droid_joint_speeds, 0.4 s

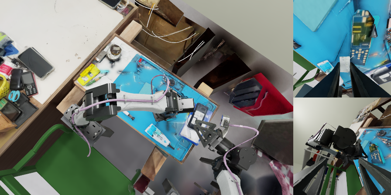R joints 8 97 36 61 -81 62, 295 -98 219, 1 100 0, 47 0 -88, 72. L joints -45 119 87 -60 0 -103, 271 38 56, -2 1 -100, 85 -53 -2, 22. Camera 112 7 963, 19 15 -97, 64 -77 0

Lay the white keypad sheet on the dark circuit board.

[0.00, 0.00, 0.00, 0.00, 0.00, 0.00, 0.19, 0.04, 0.22, 0.30, -0.05, -0.02, 0.03, 0.79]
